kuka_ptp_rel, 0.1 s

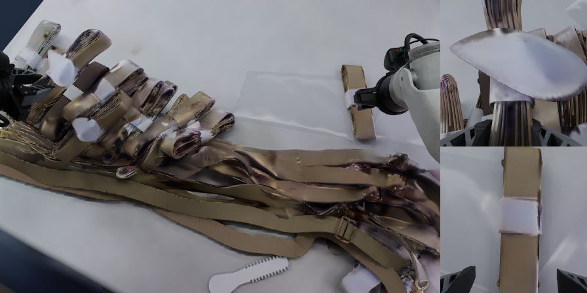R joints 17 -53 -46 -57 113 50 8, 595 -308 118, 30 8 -95, 26 -97 0, 57. L joints 66 -23 -83 -90 -27 48 -60, 492 358 214, 54 -45 -71, -64 -77 0, 22. Camera 154 -36 924, 35 5 -94, 14 -99 0

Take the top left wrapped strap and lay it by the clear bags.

R: PTP_REL {A1 1.24, A2 1.30, A3 -0.15, A4 -3.13, A5 -1.57, A6 -1.44, A7 0.42}
L: PTP_REL {A1 -1.37, A2 -0.25, A3 1.75, A4 0.25, A5 0.92, A6 -1.82, A7 -1.27}
L: GRIP(0.0)
